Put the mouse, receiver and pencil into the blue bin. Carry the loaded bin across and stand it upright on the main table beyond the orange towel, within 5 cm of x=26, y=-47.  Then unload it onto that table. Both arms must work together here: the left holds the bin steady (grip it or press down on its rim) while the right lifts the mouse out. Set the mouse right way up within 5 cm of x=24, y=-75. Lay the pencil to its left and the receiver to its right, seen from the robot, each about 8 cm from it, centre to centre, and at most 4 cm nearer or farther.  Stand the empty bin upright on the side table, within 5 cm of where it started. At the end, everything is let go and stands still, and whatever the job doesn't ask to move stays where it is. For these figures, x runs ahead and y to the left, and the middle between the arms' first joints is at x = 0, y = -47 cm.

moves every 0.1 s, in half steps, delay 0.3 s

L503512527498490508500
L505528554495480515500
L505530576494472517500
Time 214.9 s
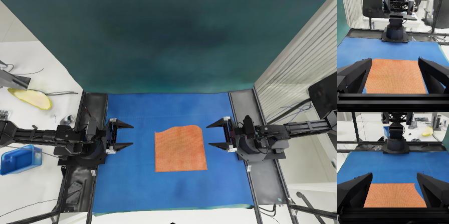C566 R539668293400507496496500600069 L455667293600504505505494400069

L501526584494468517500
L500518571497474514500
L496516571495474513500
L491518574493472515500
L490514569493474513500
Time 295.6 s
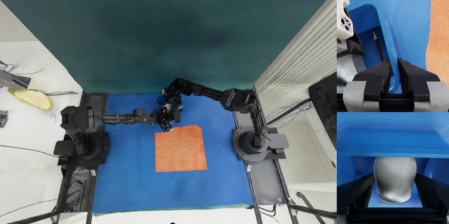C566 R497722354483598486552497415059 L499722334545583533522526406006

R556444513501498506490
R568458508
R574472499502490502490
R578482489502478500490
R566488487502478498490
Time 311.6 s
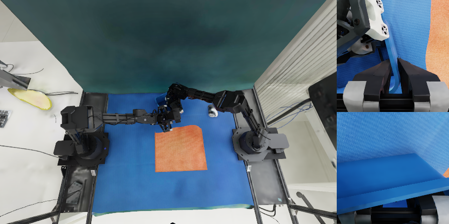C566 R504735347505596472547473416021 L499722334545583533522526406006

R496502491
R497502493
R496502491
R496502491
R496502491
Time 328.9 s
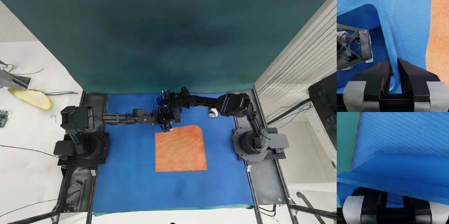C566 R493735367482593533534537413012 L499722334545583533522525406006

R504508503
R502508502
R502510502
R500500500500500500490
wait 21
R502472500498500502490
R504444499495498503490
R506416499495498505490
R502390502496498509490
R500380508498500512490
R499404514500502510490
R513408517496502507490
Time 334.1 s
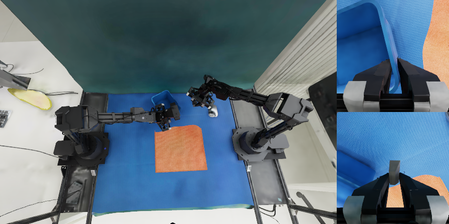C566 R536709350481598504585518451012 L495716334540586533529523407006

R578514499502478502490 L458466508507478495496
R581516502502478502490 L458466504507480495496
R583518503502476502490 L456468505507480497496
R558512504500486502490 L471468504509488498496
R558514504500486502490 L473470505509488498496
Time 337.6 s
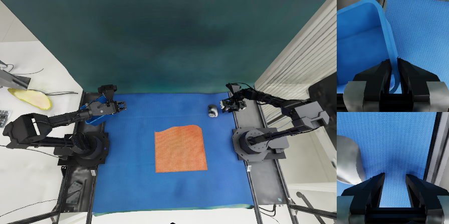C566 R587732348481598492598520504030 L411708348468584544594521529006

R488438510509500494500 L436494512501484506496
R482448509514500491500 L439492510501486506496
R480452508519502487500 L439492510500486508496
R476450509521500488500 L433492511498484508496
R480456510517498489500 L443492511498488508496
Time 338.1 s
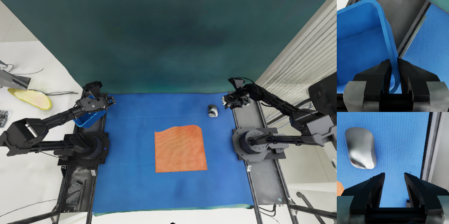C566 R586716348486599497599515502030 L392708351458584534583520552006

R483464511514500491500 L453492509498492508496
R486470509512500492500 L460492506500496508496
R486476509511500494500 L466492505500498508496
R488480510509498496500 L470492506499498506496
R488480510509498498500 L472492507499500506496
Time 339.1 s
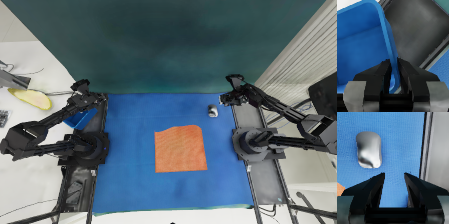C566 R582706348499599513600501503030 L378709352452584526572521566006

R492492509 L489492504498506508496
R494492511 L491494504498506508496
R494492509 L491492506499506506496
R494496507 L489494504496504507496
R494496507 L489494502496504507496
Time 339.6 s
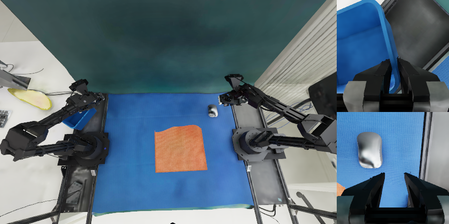C566 R581704348501599515600499503030 L376709352452584525571521568006

R495496505 L493492505498506508496
R495496505 L493492505498506508496
R497496505 L493492505499504506496
R495496505 L493494505499504506496
R497498505 L493494505499506506496
R495498505 L493492505499506506496
R495496505 L493492505498506508496
R494496507 L491492502498504508496
R497498505 L491492502496504507496
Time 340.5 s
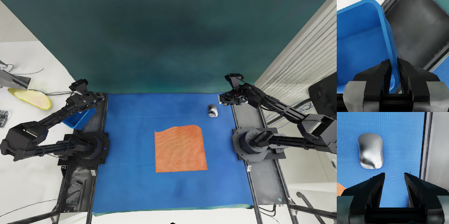C566 R581704349501599516600499503030 L376709352452584525571521568006

R495498505 L493492505499504506496
R497498505 L493494505499506506496
R497498505 L493494505499506506496
R495496505 L491492504498504508496
R495498505 L493492505498504508496
R495498505 L491492502498504508496
R497498505 L493492505498506508496
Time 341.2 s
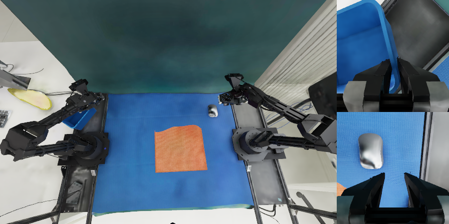C566 R580704349501599516600499503030 L376709352452584525571520568006

R496496507 L493494505498506508496
R497498505 L491492504498506508496
R497498505 L462492505499496506496
R497498505 L433494507499484506496
R497498505 L415492507498476508496
R497498505 L411492506496476507496
R497498505 L411492506496476507496
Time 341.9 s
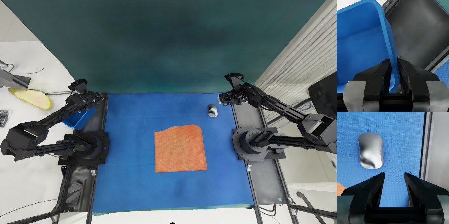C566 R580704349501599516600499503030 L373709352451584523569520570006

R497500504 L408490510498478508496
L409488508499478506496
L409488504497478505496
L408488502497476505496
L436488503497486505496
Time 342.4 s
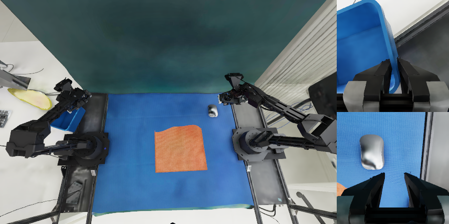C566 R580703349500599516600499503030 L355709352447584511550521584006

L435488499496486507496
L427488497496486507496
L410488492497480505496
L432486494497486505496
L432486492497486505496
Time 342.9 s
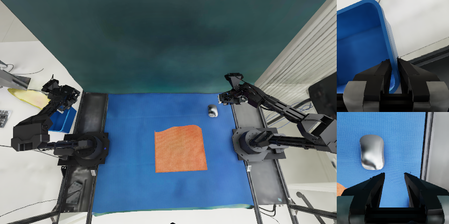C566 R580703349500599516600499503030 L340710351446584500534522591006

L427486489497486505496
L412488480497480505496
L433486486497486505496
L436486483495488505496
L429486477495486505496
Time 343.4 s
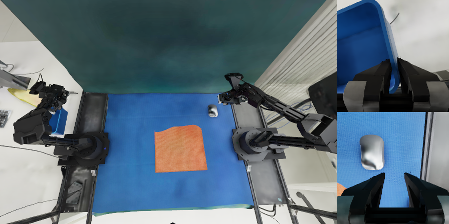C566 R580703349500599516600499503030 L328710348446584492520522596006

L415486468495480505496
L436486475495486505496
L440486474495488505496
L435484467495486505496
L422484454495480505496
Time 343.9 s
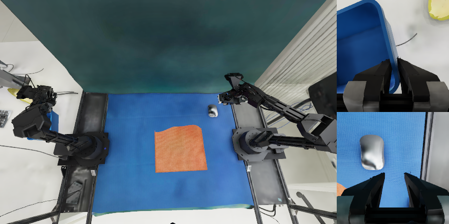C566 R580703349500599516600499503030 L314710343449584483503522598006

L440484463495486505496
L444486462495486505496
L439488457495484505496
L432490443495480503496
L446486454495486505496
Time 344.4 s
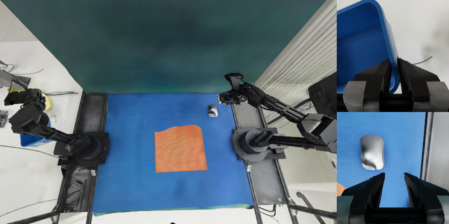C566 R580703349500599516600499503030 L302711334452584474486522596006

L448488455495484505496
L444490452495482505496
L437490438495476503496
L435492426495472503496
L437494428495472503496
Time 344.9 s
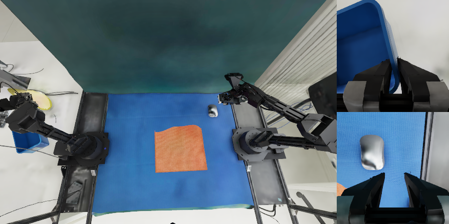C566 R580703349500599516600499503030 L293712325456584467473523593006

L442494433495474503496
L444494432495474503496
L445496428495474503496
L447496428495474503496
L450496427495474503496
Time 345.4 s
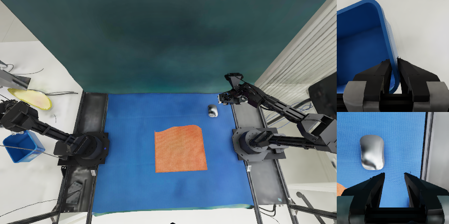C566 R580703349500599516600499503030 L281714310466584457451523584006

L450494427495474503496
L456494434495476503496
L460504437495478503496
L462518437495478503496
L470530455495486503496
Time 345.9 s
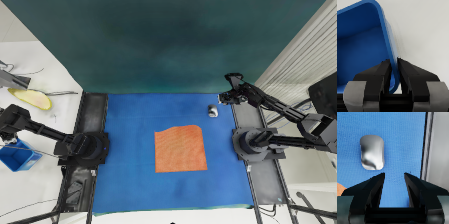C566 R580703349500599516600499503030 L273718297476583450435524572006

L478534469495494503496
L482526486493502503496
L485514493493506503496
L489508494496504501495
L491506494
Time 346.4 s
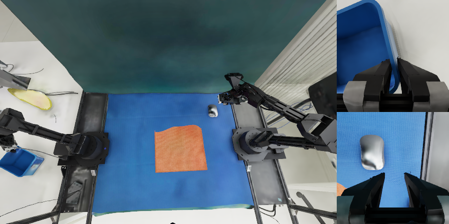C566 R580703349500599516600499503030 L268727286484583447423524560006

L493506494
L493506494
L493506494498504500523
L493506494498504500523
L495502495498502500516
L496494497
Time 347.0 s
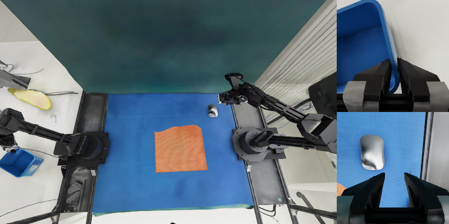C566 R580703349500599516600499503030 L267728286483582446424524560009

L499494496
L498494498
L499494496
L504464503496494499500
L509434506496486499500
L507402516496486501500
L503376527497490505500
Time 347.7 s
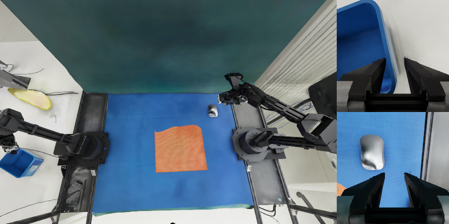C566 R580703349500599516600499503030 L267729286483583446423523560027

L501378533497498505500
L502388531497502505500
L498418520499506506500
L496446509499506506500
L493460503497506505500
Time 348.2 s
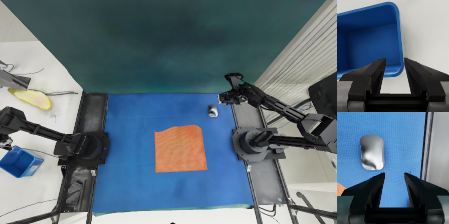C566 R580703349500599516600499503030 L270717289492582444418526550027

L492464500497504505500
L491464502497504505500
L490464500497506505500
L491466502497506505500
L491466502497506505500
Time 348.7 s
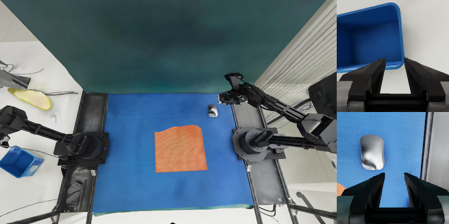C566 R580703349500599516600499503030 L270711291491582444418526550027

L491466502497506505500
L492466500499506506500
L492468500497506505500
L492466500497504505500
L492466500497506505500
L492468500497506504500
L492468500497506504500
L494468501497506504500
L492468500497504505500
L492468500497504505500
L492468500497504505500
L492468500497506505500
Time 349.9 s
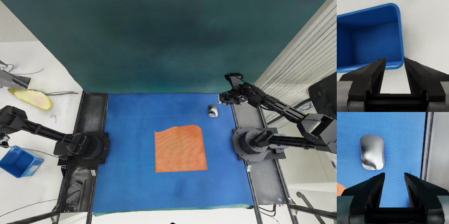C566 R580703349500599516600499503030 L270711291491582444418526551027

L492468500497506505500
L491468502497506505500
L494468501497506504500
L494468499497504504500
L494468499497504505500
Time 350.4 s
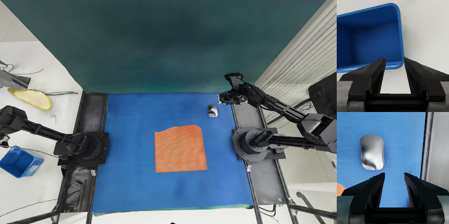C566 R580703349500599516600499503030 L270711291491582444418526551027

L492468500497504505500
L492468500497506505500
L492468500497506505500
L492468498497504505500
L492466500497506505500
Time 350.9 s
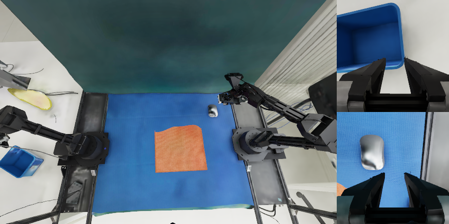C566 R580703349500599516600499503030 L270711291492582444418526551027

L492468498497506505500
L494468501497506505500
L494468499497504505500
L494468501497504504500
L494468499497504505500
done
